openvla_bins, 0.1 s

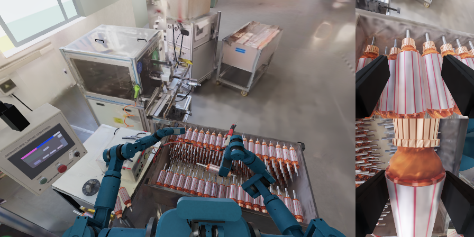R 257 303 1053, -4 69 72, -37 66 -65, 47. L 22 87 1413, 43 -2 90, 90 -1 -43, 53. Camera 1202, -2 -70 -71

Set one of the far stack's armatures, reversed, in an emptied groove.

128 128 128 128 128 128 6 128 127 128 129 127 129 185
